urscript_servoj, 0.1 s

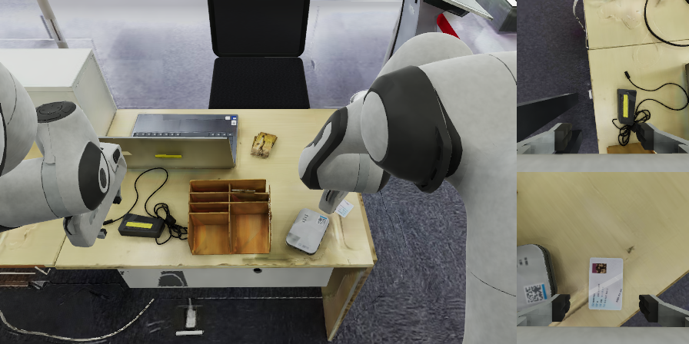R joints 11 40 -7 -120 14 158 -13, 558 -224 43, -1 1 -100, 77 -63 -1, 78. L joints -31 6 37 -152 -9 156 -24, 419 315 170, -1 1 -100, 99 -11 -1, 73. Camera -1 5 807, 65 -1 -76, -1 -100 1
servoj([0.1934, 0.6905, -0.1256, -2.1025, 0.2392, 2.7648, -0.2240]) # right
rq_move(2) # right
servoj([-0.5343, 0.1089, 0.6530, -2.6453, -0.1510, 2.7192, -0.4197]) # left
rq_move(15) # left

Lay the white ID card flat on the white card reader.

servoj([0.1945, 0.7367, -0.1162, -2.0687, 0.2430, 2.7895, -0.2130]) # right
rq_move(0) # right
